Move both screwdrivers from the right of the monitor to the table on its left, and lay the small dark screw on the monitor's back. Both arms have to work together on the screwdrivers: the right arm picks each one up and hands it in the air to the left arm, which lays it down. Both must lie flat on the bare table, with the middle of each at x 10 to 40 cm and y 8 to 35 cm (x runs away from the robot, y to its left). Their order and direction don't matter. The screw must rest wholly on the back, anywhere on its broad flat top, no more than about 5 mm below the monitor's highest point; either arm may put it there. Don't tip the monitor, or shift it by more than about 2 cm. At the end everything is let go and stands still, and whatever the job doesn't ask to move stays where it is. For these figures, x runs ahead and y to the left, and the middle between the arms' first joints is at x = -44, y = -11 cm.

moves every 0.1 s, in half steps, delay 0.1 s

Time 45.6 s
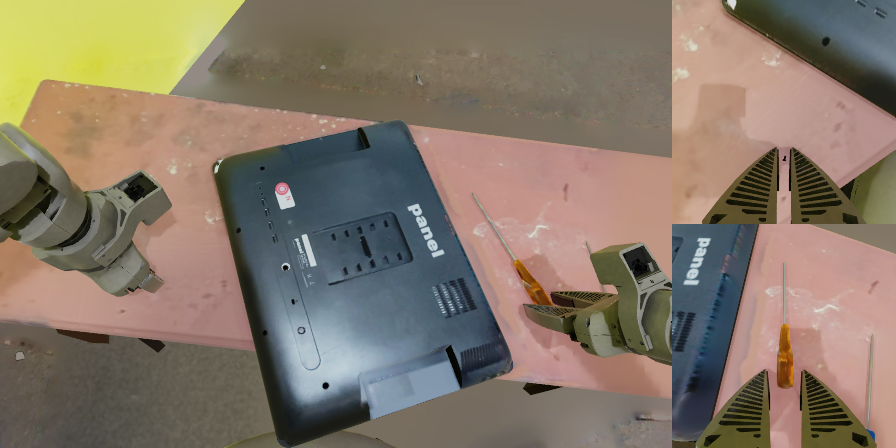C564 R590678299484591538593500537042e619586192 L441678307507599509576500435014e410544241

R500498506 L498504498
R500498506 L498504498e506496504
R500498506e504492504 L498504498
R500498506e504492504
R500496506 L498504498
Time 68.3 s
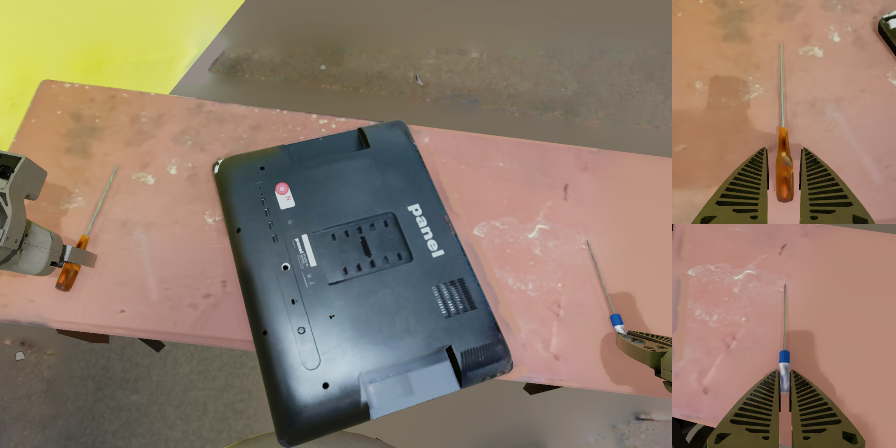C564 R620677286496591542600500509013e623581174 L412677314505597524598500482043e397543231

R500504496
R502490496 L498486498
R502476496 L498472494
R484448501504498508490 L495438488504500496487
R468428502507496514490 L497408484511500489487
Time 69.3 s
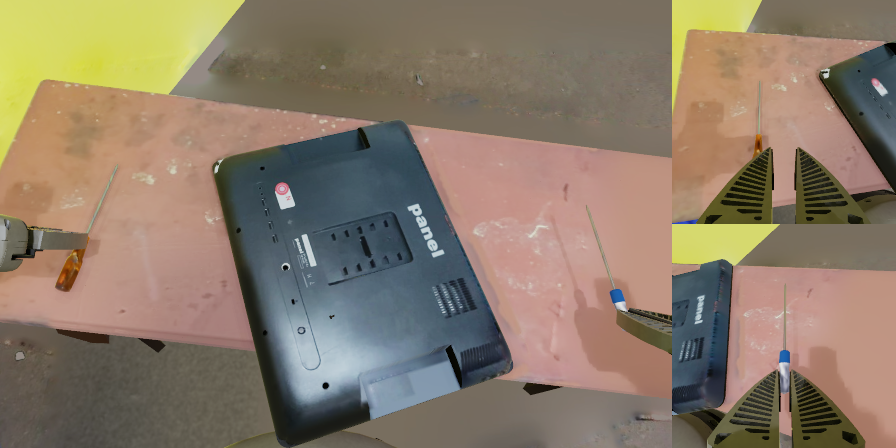C564 R604655289477583550597518515013e624580169 L425651311523590538597483480029e382535212

R457478508507496510490e505490488 L536484494506500492500
R456488505505496510490 L540480502506498492500
R439486510507496512490 L556476503509498490500
R425484516509496515490 L566474502511500489500
R449486515507498510490 L542482500508500492500
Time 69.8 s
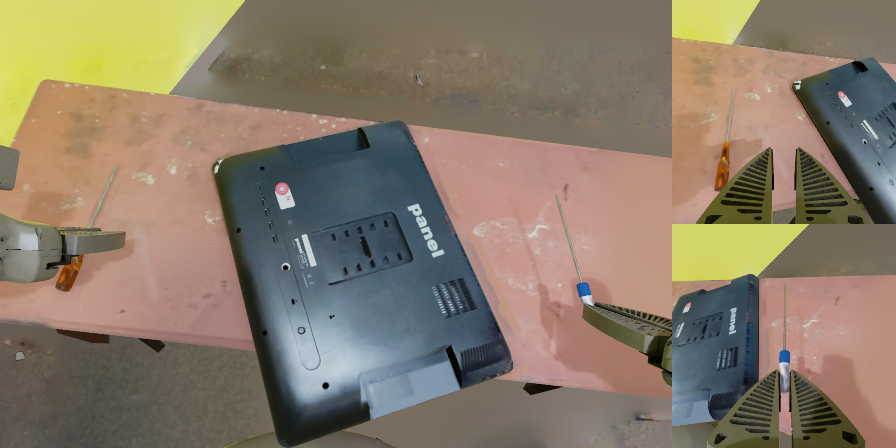C564 R589651290467577554594527519013e623582166 L439646310531584544595475479029e380536207

R451484515507498510490 L542482500509500490500
R437484516509498513490 L556476501511500489500
R427482518511496515490 L568474500511500487500
R451484515507498510490 L544482501506498492500
R451484515507498510490 L544482501506498492500e497516490
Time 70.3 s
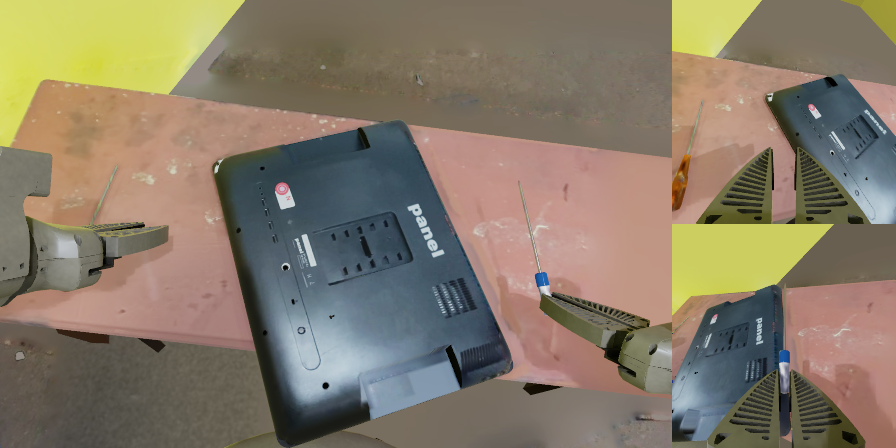C564 R576649293458571557591535523013e620586165 L453641310539578549592468478029e379537205

R437482518509496513490 L558476501511500489500e497520490
R427480520511496515490 L567492488507500486500
R451482517507498510490 L543492492504500492500
R451482515507498510490 L546484499506500492500
R437480516509496513490 L562478502511500489500
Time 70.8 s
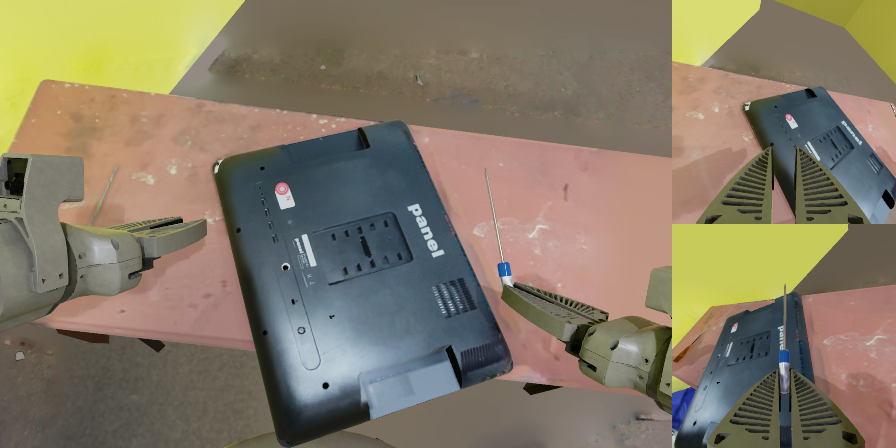C564 R562647295451564559587542527013e618589165 L466636311545570555589462476029e378540204

R429478518511496515490 L572474500511500487500
R453480517509498511490 L546484497506500492500
R453482517507498510490 L548486497506500492500
R439482518509498513490 L560480499511500489500
R429476520511496515490 L572478498511500487500e508536508
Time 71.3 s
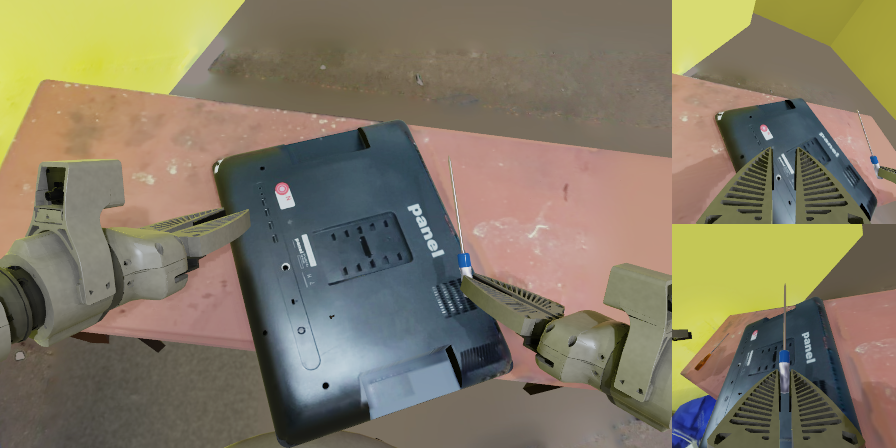C564 R547645298443555561581549532013e614594166 L481630311552560561585455472029e379544206

R451478517509498511490 L550486497506500492500e506530504
R453478517509498511490 L549496489504500492500
R437480516509498513490 L554486495509500490500
R427478520511496515490 L564478498511500489500
R455478519507498510490 L542488496504502492500
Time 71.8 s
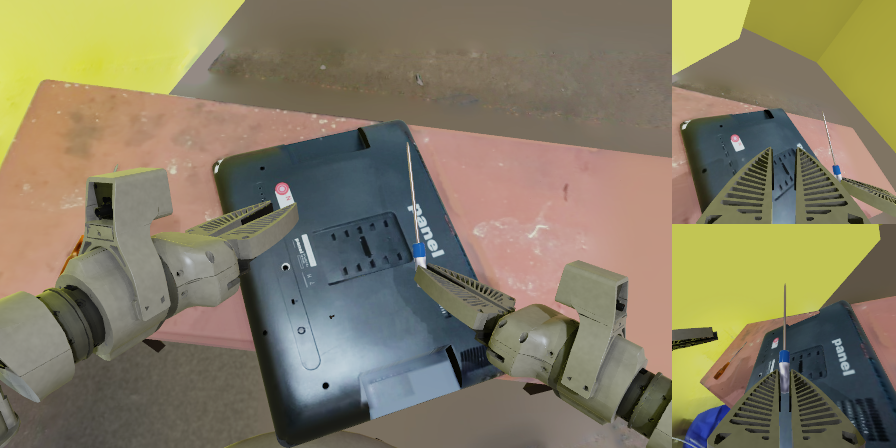C564 R531643300436544562574555538013e608600167 L495626312557550565580449469029e381550208

R459478520507500510490e471526508 L526494496502502496500
R441482519509498513490e461532508 L518492501504500498500
R431480518509496515490 L520492501504500496500
R459480518507500510490 L516496497
R467482516508500508490 L508498496
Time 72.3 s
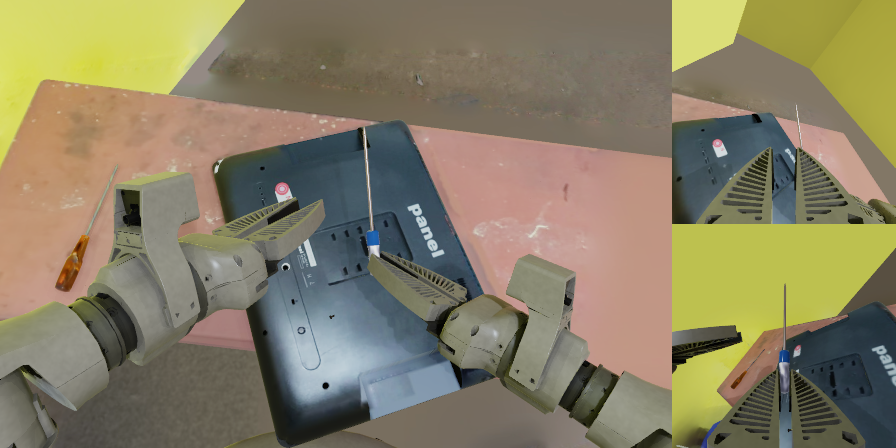C564 R519640303431535563568560542013e601606169 L500624311559547566578447468029e382553210

R461486514508498508490
R463486514508498508490
R471486512506500506490
R477488511504500506490
R483488511504500504490
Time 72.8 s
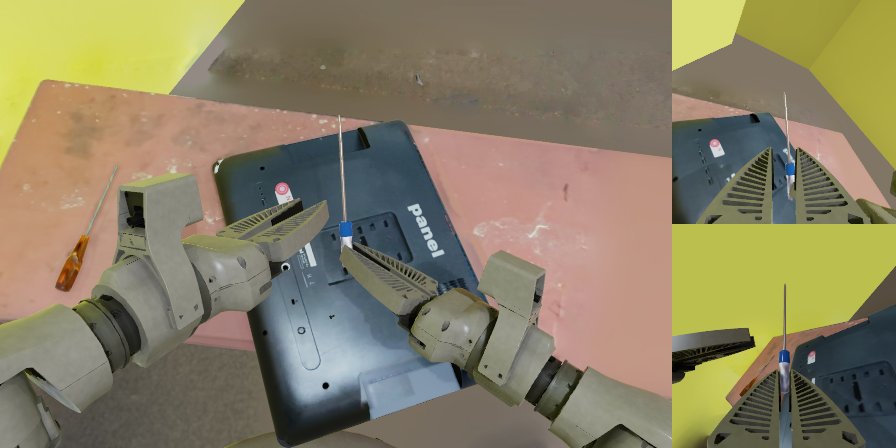C564 R510639304428529563564562545013e597609170 L500624311559547566578447467029e383554210

R492490508
R492492506504500502490 Le500510496
R490494505 Le500510496
R490492507502500504490 L500508496
R490492507
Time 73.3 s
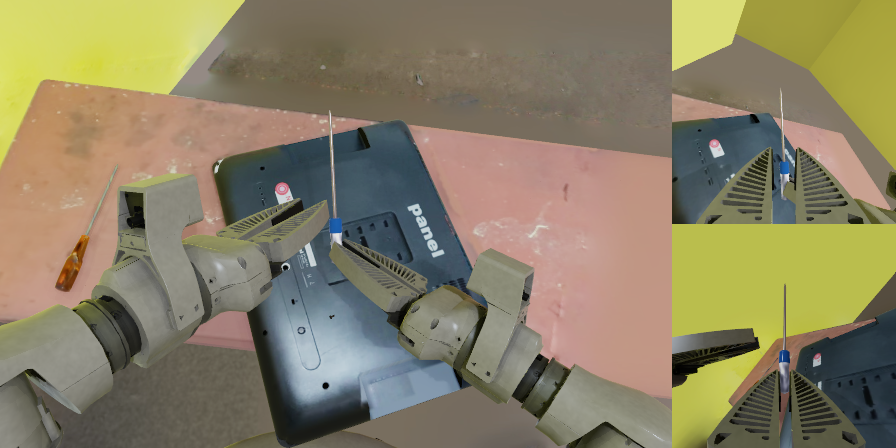C564 R508638305427527563563563546013e595610171 L500625311559547566578447468029e382555210

R490492505504500502490 L498496504
R492492506
R496494506
R498494506
R500496504
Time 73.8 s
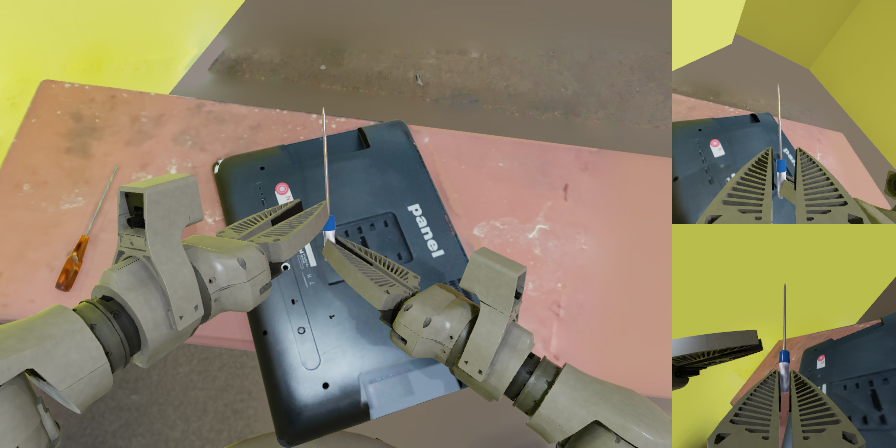C564 R506637305427525563562563547013e594610171 L500624311559547566578447467029e382555209

R500496504
R500496504
R500496504
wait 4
L506508508
L511514517
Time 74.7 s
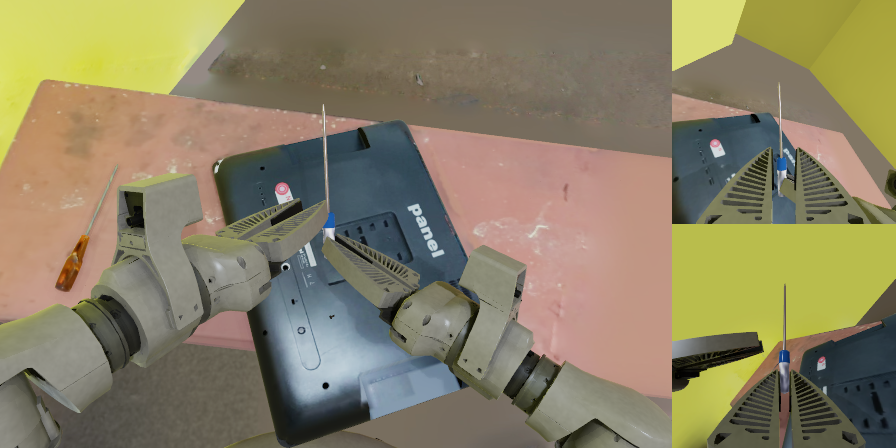C564 R506637306427525564562563547013e594611171 L500625312559547566579447468029e383555210

L515518521
L517518517
L517514515
L515510511
L512508509
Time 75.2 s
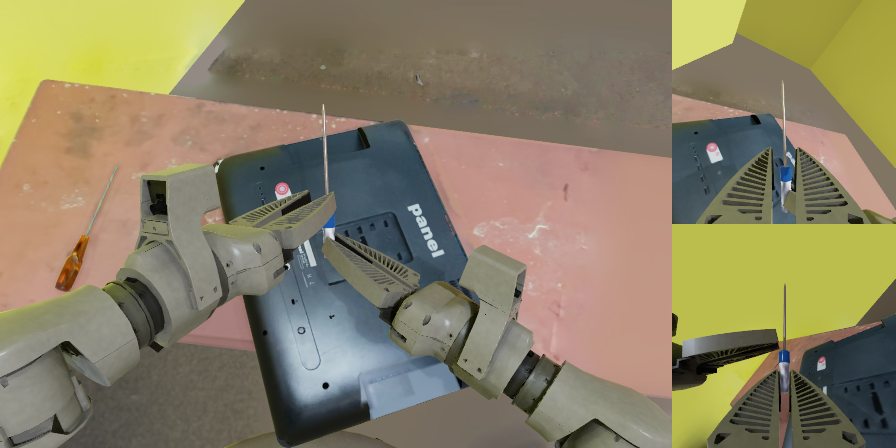C564 R506637306427525564562563547013e594611171 L503628317559547566579447468029e386559214

L510506507
L508506504
L508506504
L510506507
L510506507
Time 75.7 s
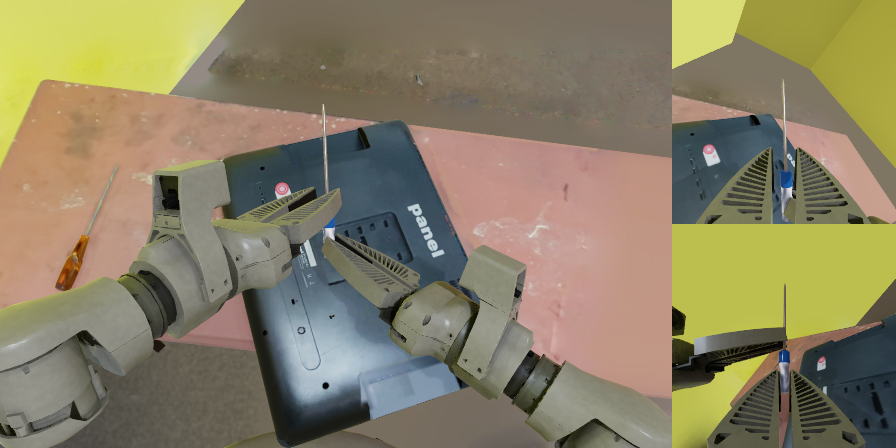C564 R506637306427525564562563547013e594611171 L505630319559547566579447468029e388560216

L506502502
L504500498500500500471
L502500498500500500471
L502500498500500500489
hold
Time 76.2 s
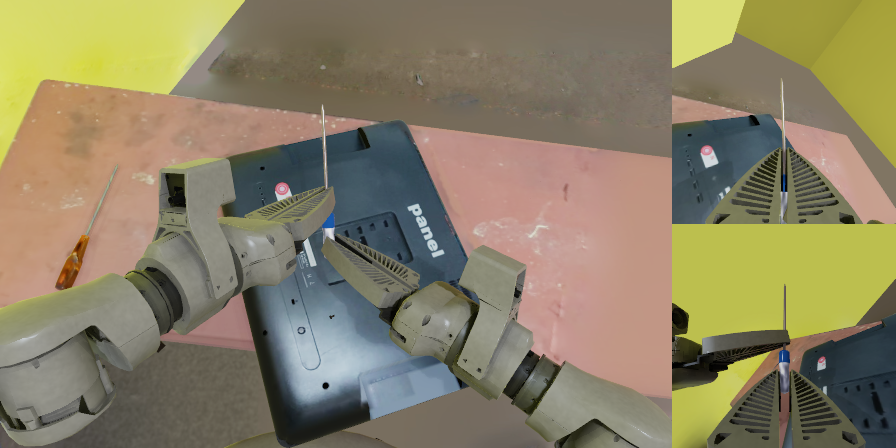C564 R506637306427525564562563547013e594611171 L505630319559547566579447468004e388560217

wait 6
R502500500500500502518
R502500500500500502518
R500500500500500500516
hold
hold
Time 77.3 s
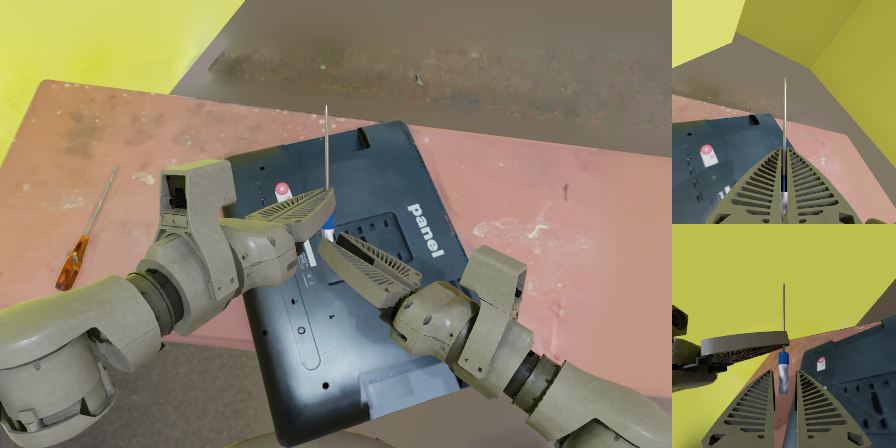C564 R506637306427524564562563547029e595610171 L505630319559547566579447468004e388560217

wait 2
R506498492
R515496485
R534494468 L488504501498500504497
R547490453 L476508503496500506497
R530500464 L478506505
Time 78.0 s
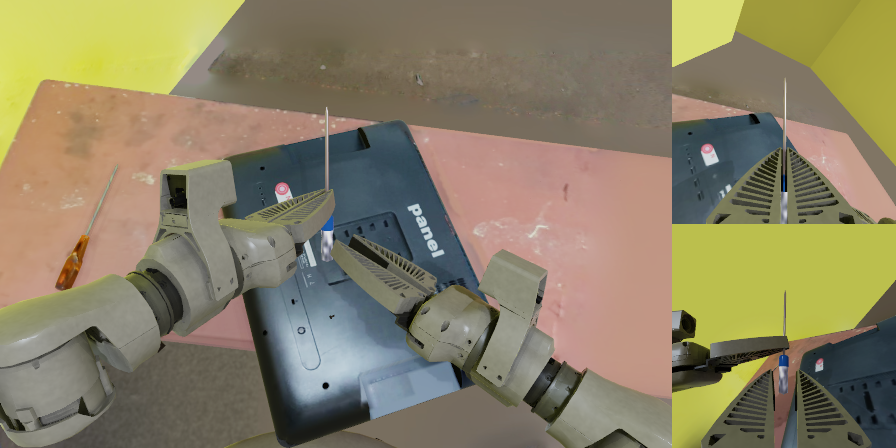C564 R512633302427524564562562547029e598608167 L504631318558549565579448468004e388559217

R534498470498500500540 L462510506493500510497
R554484471498500502540 L442518505489500513497
R556488467498500500523 L433516510491498516497
R554494473 L429518510489498517497
R555490479 L425520510487498517497
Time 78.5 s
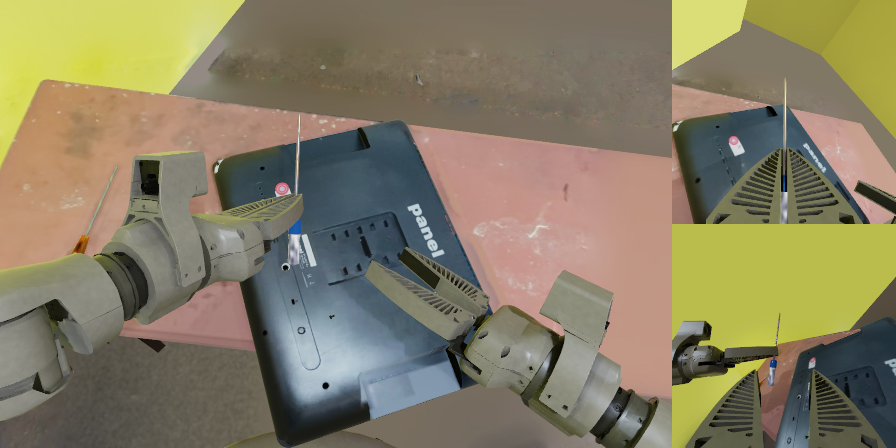C564 R525629297427524564562562547069e605602160 L493635318553560560584454472004e386554216

R559490481 L419520511487498517497
R537502486 L447510509493498512497
R531504488 L449510509493500512497e498494498
R539494488 L436520504489500515497e500494500
R547494489e507490490 L426532500485498519497
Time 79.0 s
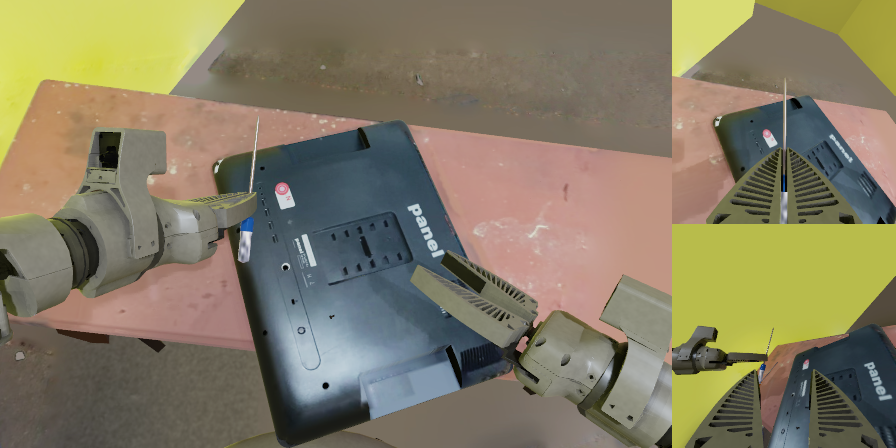C564 R536625295427524564562562548069e609598157 L477639320544571554590464475004e385549216

R529504490e500496494 L456518499489500511497
R516506493 L458510506491500510497
R516504495 L442518503487500513497
R518502495 L428522504487500517497
R510504495 L456512505493500512497
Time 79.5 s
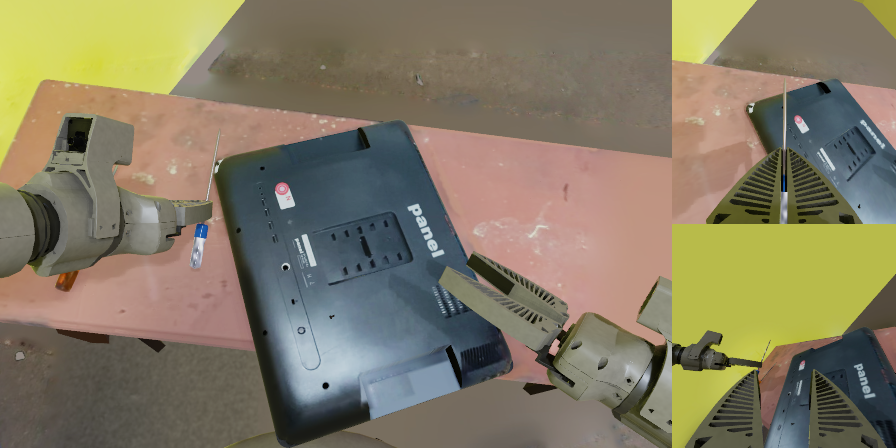C564 R541623294427524564562562547069e610596156 L462645320534582546594473478004e386546218

R504506494 L456512503491500512497
R502506496 L440520503487500515497
R502506496 L428522506487500517497e517498521
R502504498 L458512504491500510497e509504513
R502506498 L460522500489498511497
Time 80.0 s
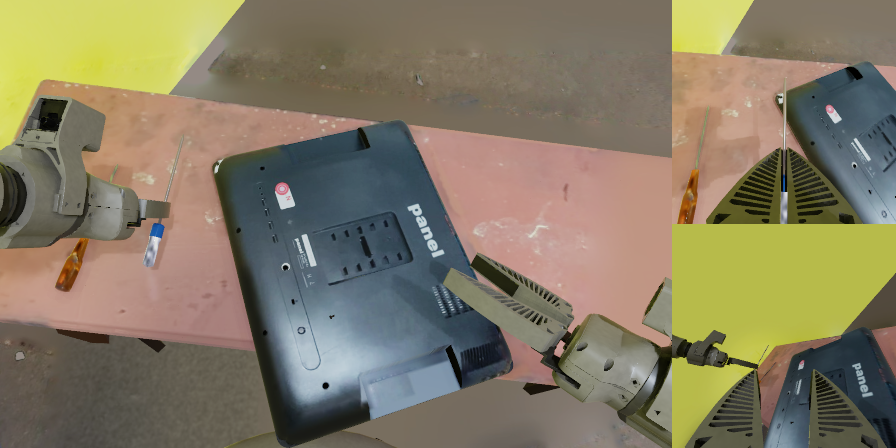C564 R541624293427524564562563547069e610596156 L450648321525588539596482480004e390544223

R502504498 L446534499487500517497
L440534503485500519497
L450544503487500517497
L460554504489500515497
L468558500489500513497
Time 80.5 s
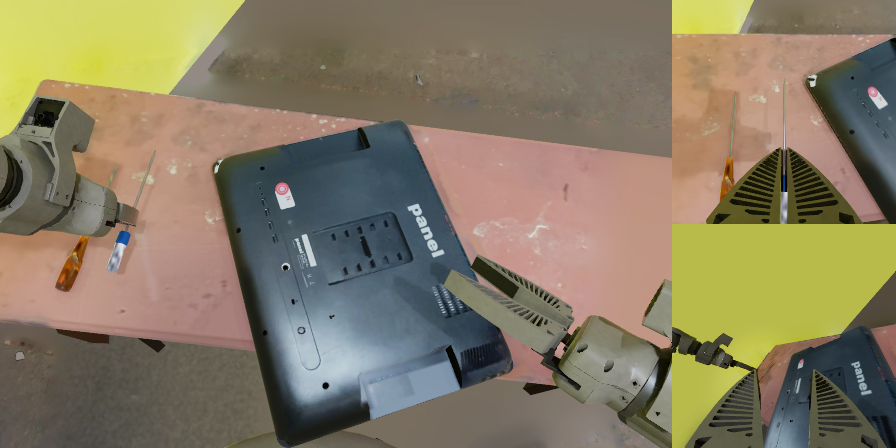C564 R542624293427525564562563547069e610596156 L436659321510595529598495482004e397545231

L480562501491500510497
L492570502492502508497
L498556498494500506497
L504542498
L502542500
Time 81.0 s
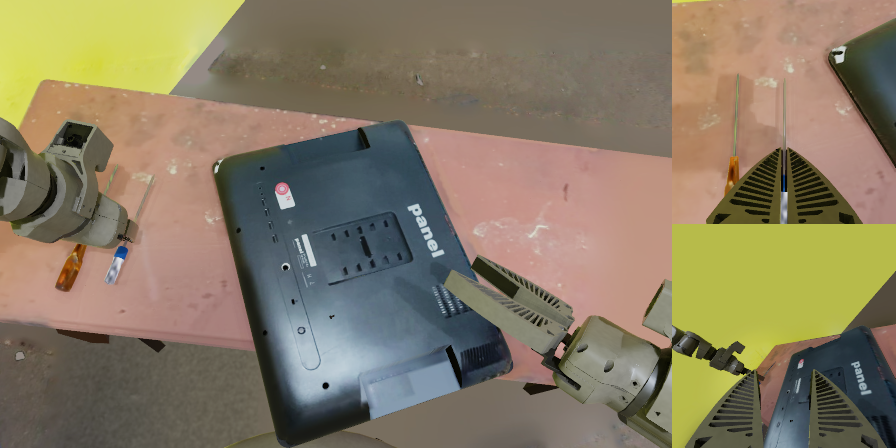C564 R542624293427525564562563547069e610596156 L432672322504597524598501482004e405549237

L500536498
L502524498
L500512500500500498527
L500506498500500498527
L498502500500500500520
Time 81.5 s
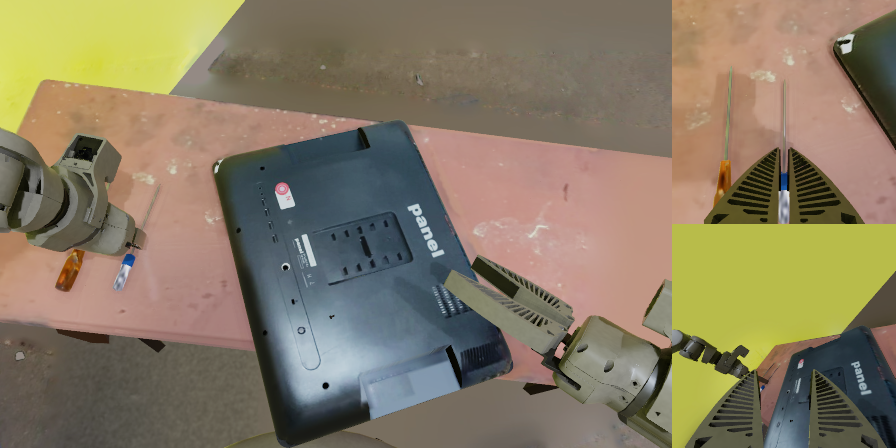C564 R542624293427525564562563547069e610596156 L433677322505597524598500481026e406551238

Le504494504
hold
L502498504
hold
L500490496
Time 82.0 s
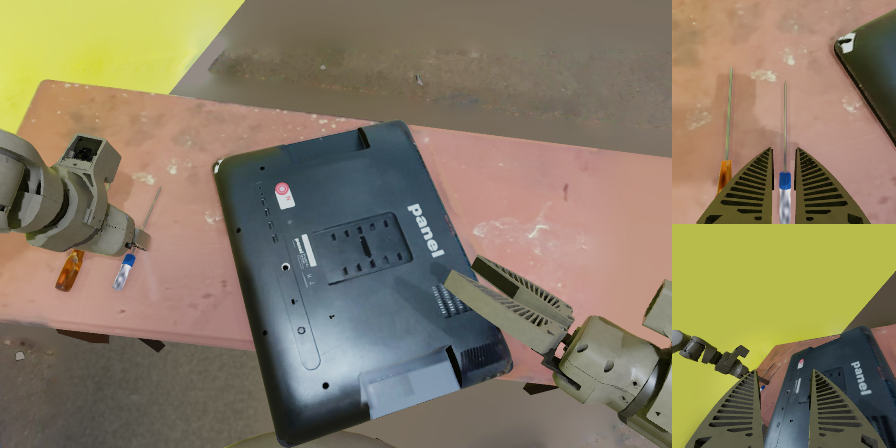C564 R542624293427525564562563547069e610596156 L432677321504597524598500481028e406550237

L500478494
L495452490500500500531
L493436488500500502532
L490444491500500502518
L492454492
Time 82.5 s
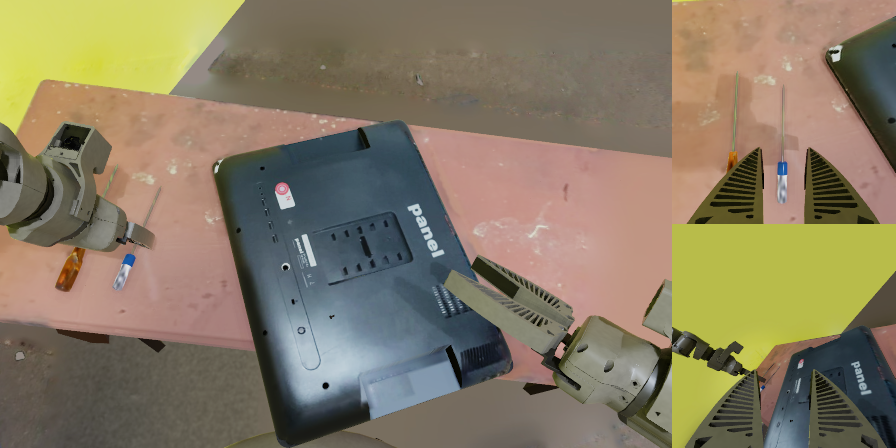C564 R542624293427525564562563547069e610596156 L433667320505597524598500482059e402546235

L492460492
L494462494
L494470496
L496476496e496472500
L496480496e498472500
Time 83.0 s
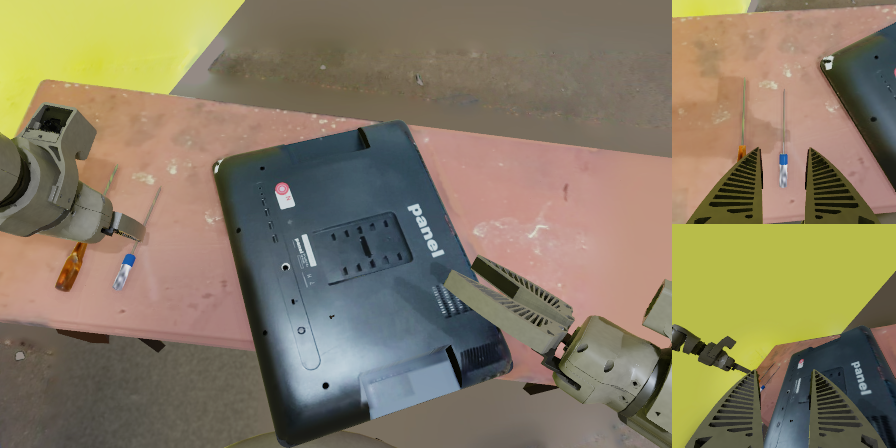C564 R542624293427525564562563547069e610596156 L432660317505597523598500481059e399542233

L496480506
L498486504
L498492496
L496490496
L496490496
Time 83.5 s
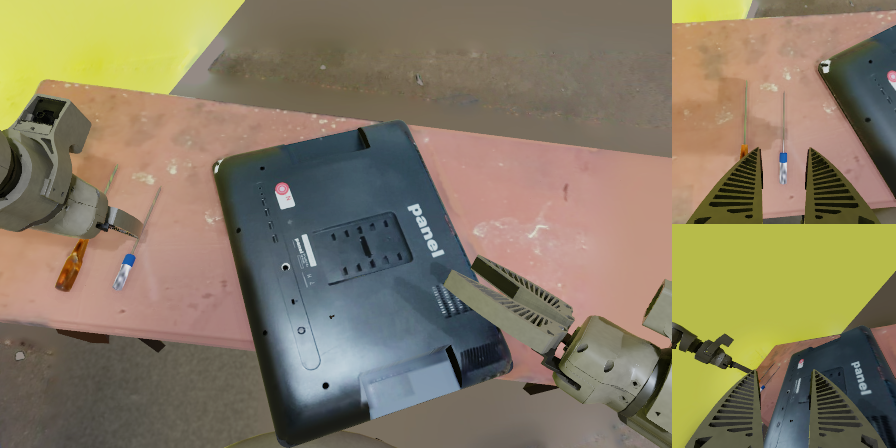C564 R542624293427525564562563547069e610596156 L432656318505597524598499482059e399539233

L496490496
L496492496e502478502
L496496496e502480502
L500490506
L502496502
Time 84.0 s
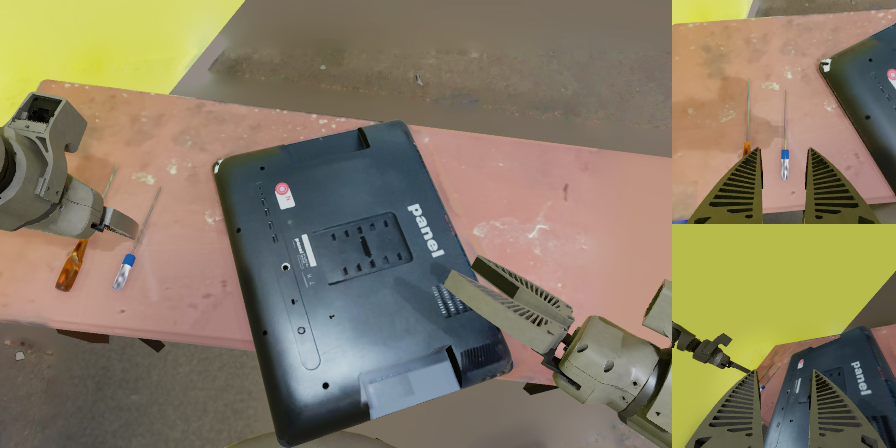C564 R542624293427525564562563547069e610596156 L432654318504597524598500482059e399536233

hold
hold
hold
hold
hold
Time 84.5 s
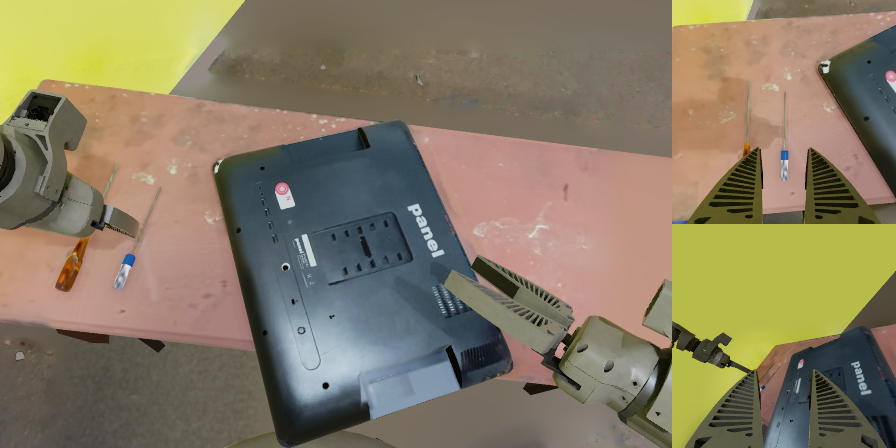C564 R542624293427525564562563547069e610596156 L432654318504597524598500481059e399536233

hold
hold
hold
hold
hold
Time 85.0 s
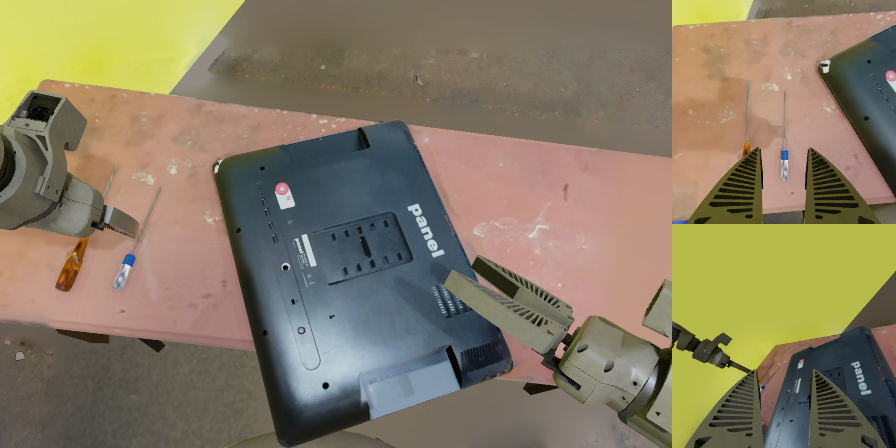C564 R542624293427525564562563547069e610596156 L432654318504597524598500481059e399536233

hold
hold
hold
hold
hold
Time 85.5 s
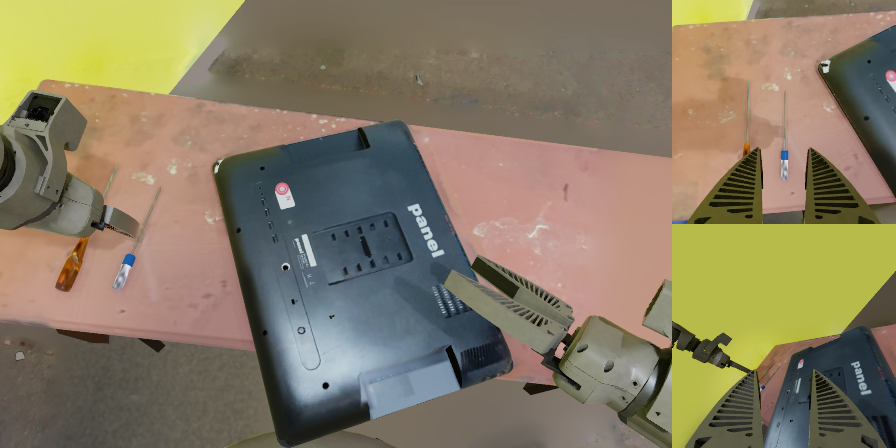C564 R542624293427525564562563547069e610596156 L432654318504597524598500481059e399536233

done
